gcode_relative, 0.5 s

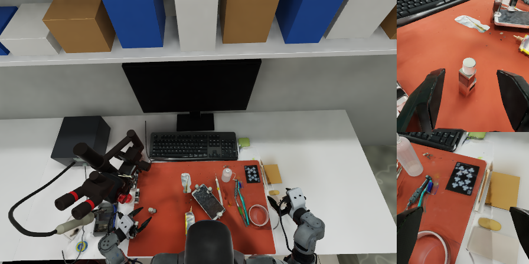R 241 -274 147, 73 34 -59, 36 -93 -8, 82. L 166 267 76, 67 -64 -37, -69 -73 1, 51. Camera 74 25 978, 47 3 -88, 2 -100 -2

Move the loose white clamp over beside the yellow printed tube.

T2 G91 G1 X7.6 Y-6.5 Z-6.5 A-0.1 B0.5 C-0.2 S36.3
